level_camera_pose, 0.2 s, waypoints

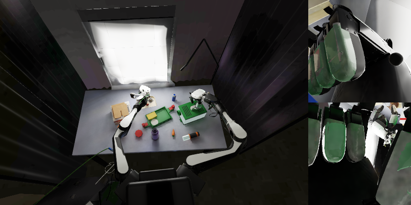R 283 1113 635, -63 72 -29, 34 -7 -94, 35, tips 47 101 70, 48 42 73, 23 73 8, 36 71 -7, 49 71 -22. L -114 1236 777, 22 97 0, 9 -2 100, 35, tips 27 -104 76, 27 -41 80, 18 -73 13, 35 -70 1, 50 -70 -13. Camera 1280, -2 86 51, 100 2 0
R571778409437572471534493406035t500500500i500500500m500500500r500500500l500500500 L472809444522597500509498600035t500500500i500500500m500500500r500500500l500500500

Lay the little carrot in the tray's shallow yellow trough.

R571778409437572471535493407040t500499500i500501500 L481803435526596490532502595042i500499500
